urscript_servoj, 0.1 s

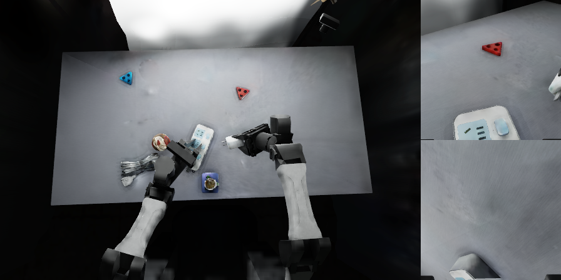R joints 4 148 133 -51 -28 78, 561 -95 72, 33 50 -80, -83 -25 -50, 26. L joints -15 129 76 33 22 8, 553 44 42, 75 -58 -32, -61 -79 0, 26. Camera 437 -7 910, 15 0 -99, -1 -100 0
servoj([0.0653, 2.5760, 2.3277, -0.8959, -0.4955, 1.3529]) # right
rq_move(167) # right
servoj([-0.2574, 2.2594, 1.3280, 0.5796, 0.3779, 0.1378]) # left
rq_move(166) # left

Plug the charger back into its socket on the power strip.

servoj([0.0800, 2.5159, 2.3164, -0.8267, -0.5482, 1.1593]) # right
rq_move(255) # right
servoj([-0.2561, 2.2840, 1.3050, 0.5557, 0.3776, 0.1419]) # left
